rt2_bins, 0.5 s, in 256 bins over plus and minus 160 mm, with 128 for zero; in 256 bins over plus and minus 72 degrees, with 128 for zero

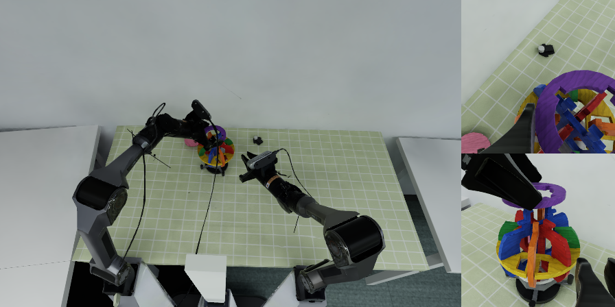R 364 -90 189, 80 55 -24, 57 -82 0, 16. L 439 33 215, 41 -63 -66, -82 -57 4, 89. Camera -128 -32 944, 55 0 -83, 3 -100 2

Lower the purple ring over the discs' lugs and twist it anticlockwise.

0 128 128 128 128 128 128 216 131 128 119 129 128 125 133
